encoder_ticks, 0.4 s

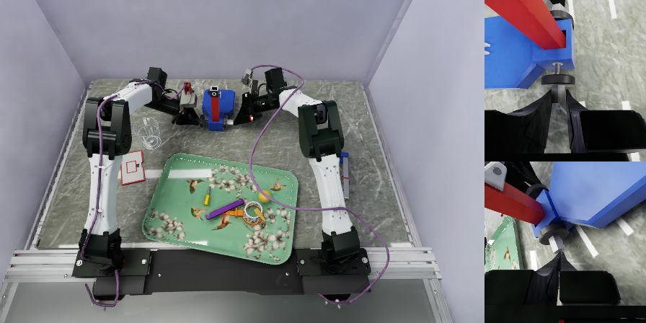R joints 13 146 114 -22 -56 -3, 497 -34 39, 11 88 -45, 65 -41 -64, 0. L joints -9 142 113 -43 59 81, 502 110 36, 3 -87 -50, -98 6 -17, 18. Camera -197 -38 878, 53 -2 -85, -1 -100 1
2199,3712,3346,1799,1409,2012,0,1947,3669,3332,1560,2719,2973,18

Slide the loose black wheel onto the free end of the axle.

2199,3712,3346,1799,1409,2012,0,1940,3670,3338,1564,2717,2966,3
